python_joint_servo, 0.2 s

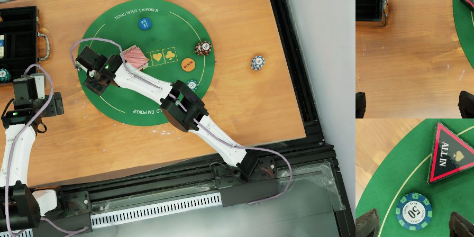R joints 47 143 125 -48 1 0, 396 118 45, 27 29 -92, 73 -68 0, 60. L joints -4 75 52 -37 0 0, 320 284 128, 48 -3 -88, -6 -100 0, 81. Camera -138 -54 1417, 25 -5 -97, -18 -98 0
right.servo_j([0.821, 2.492, 2.177, -0.834, 0.012, -0.003])
right.gripper.move(0.060)
left.servo_j([-0.067, 1.315, 0.901, -0.645, -0.006, -0.006])
left.gripper.move(0.081)

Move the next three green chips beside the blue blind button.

right.servo_j([0.813, 2.243, 1.938, -0.837, 0.033, 0.038])
left.gripper.move(0.082)
